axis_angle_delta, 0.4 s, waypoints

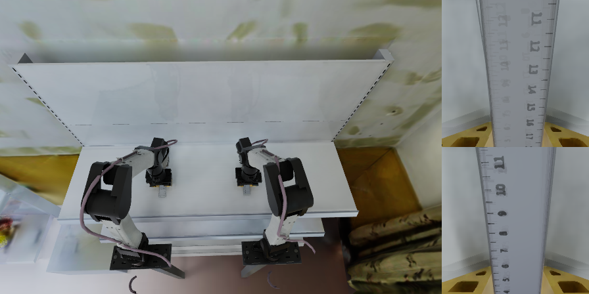R 271 -169 12, -2 0 -100, -3 -100 0, 27. L 280 185 12, -1 0 -100, 1 -100 0, 27. Camera -124 -39 934, 54 -3 -84, -3 -100 1

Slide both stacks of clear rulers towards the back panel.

right position: 1.3 -0.4 0.2; rotation: -0.13 -0.13 0.98 3.8; gripper: 1.7
left position: 1.1 0.4 -0.1; rotation: -0.01 -0.16 -0.99 0.8; gripper: 1.6
